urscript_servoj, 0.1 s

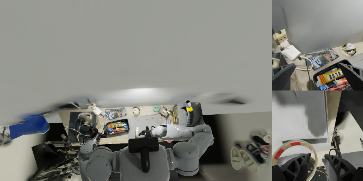R joints -57 -47 -12 -89 -147 -4 -13, 175 0 56, -3 69 -72, -98 10 14, 26. L joints 144 -79 -116 -122 -10 13 -33, 258 286 225, 78 -25 -57, -29 -96 3, 79. Camera 12 28 1473, 39 -2 -92, -6 -100 -1
servoj([-0.9998, -0.8238, -0.2066, -1.5596, -2.5673, -0.0669, -0.2245]) # right
rq_move(169) # right
servoj([2.5091, -1.3868, -2.0188, -2.1291, -0.1753, 0.2260, -0.5759]) # left
rq_move(0) # left

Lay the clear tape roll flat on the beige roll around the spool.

servoj([-0.9996, -0.8461, -0.1984, -1.5541, -2.5620, -0.0816, -0.2162]) # right
rq_move(172) # right
